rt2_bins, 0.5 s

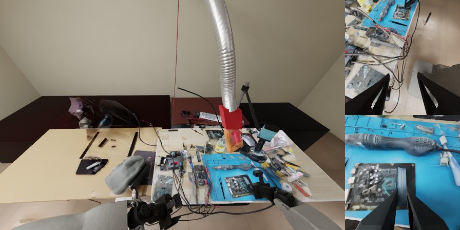R 429 -434 26, 59 7 -80, 12 -99 0, 20. L 302 38 123, 22 -66 -72, -95 -31 -1, 63. Base. Camera 152 63 814, 78 -2 -63, -2 -100 1

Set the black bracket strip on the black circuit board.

0 128 131 123 128 125 128 161 128 128 128 128 128 128 72 128 128 128
